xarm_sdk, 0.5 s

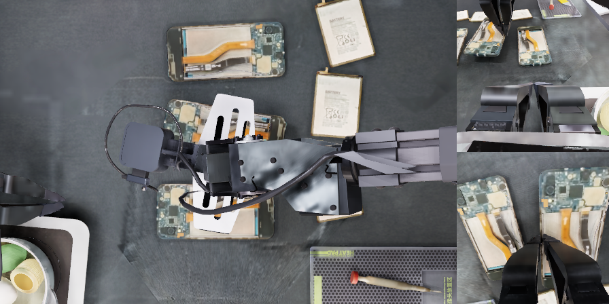R -22 12 42, 2 19 -98, 98 -18 -1, 1. L -68 204 82, -9 -86 -49, -99 11 -1, 0. Camera -26 -17 865, 2 2 -100, 0 -100 -2
right.set_servo_cartesian([-22.4, 12.1, 41.9, -179.2, -10.7, 79.6])
right.set_gripper_position(18)
left.set_servo_cartesian([-67.7, 204.2, 82.3, -179.0, -60.3, -97.0])
left.set_gripper_position(0)

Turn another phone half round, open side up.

right.set_servo_cartesian([-17.0, 24.0, 38.6, -179.5, -10.3, 57.1])
right.set_gripper_position(0)
left.set_servo_cartesian([-67.8, 204.0, 82.5, -179.0, -60.4, -96.9])
